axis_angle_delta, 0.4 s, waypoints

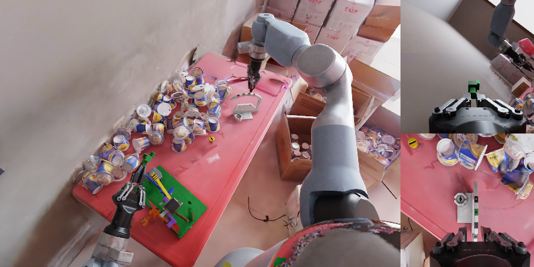R 418 -745 175, 0 -1 -100, 66 -75 0, 25. L 470 -109 320, 30 -92 25, -57 -39 -72, 11. Camera 149 61 906, 34 -50 -80, -82 -57 0

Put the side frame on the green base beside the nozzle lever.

right position: -0.4 -1.2 -1.2; rotation: -0.70 0.03 -0.72 0.4; gripper: 2.5
left position: 0.1 0.0 0.0; rotation: 0.25 -0.15 0.96 0.1; gripper: 0.0
